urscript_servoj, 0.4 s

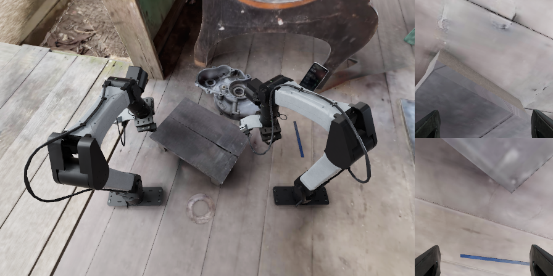R joints 34 92 70 -76 5 -62, 213 -188 114, -7 -16 -99, 99 10 -8, 75. L joints -9 78 63 -64 6 -109, 258 251 141, 17 -14 -98, 97 17 15, 75. Camera -198 40 850, 47 0 -88, 0 -100 0
servoj([0.5856, 1.6092, 1.2238, -1.3300, 0.0938, -1.0808]) # right
rq_move(59) # right
servoj([-0.1646, 1.3560, 1.0937, -1.1090, 0.1041, -1.9042]) # left
rq_move(61) # left

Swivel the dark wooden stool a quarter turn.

servoj([0.5895, 1.5794, 1.2421, -1.2123, -0.0895, -1.1712]) # right
rq_move(58) # right
servoj([-0.1461, 1.3435, 1.0582, -1.2496, 0.0912, -1.9069]) # left
rq_move(57) # left
